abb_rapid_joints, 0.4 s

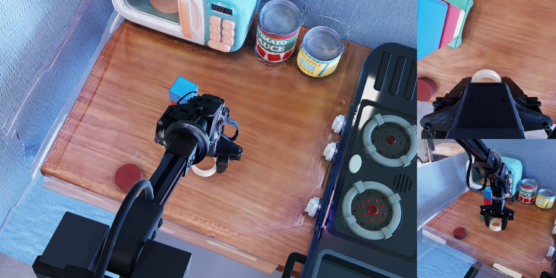R joints 4 16 22 -1 52 -10, 310 21 51, -4 -1 -100, 25 -97 0, 41. Camera 87 -78 781, 33 13 -94, 38 -92 0
MoveAbsJ [3.9,15.6,22.5,-1.0,52.5,-10.0], vmax, fine, tool0;
g_MoveTo 41.1;

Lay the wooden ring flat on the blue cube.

MoveAbsJ [6.6,9.6,6.0,-0.5,73.9,-10.6], vmax, fine, tool0;
g_MoveTo 0.0;
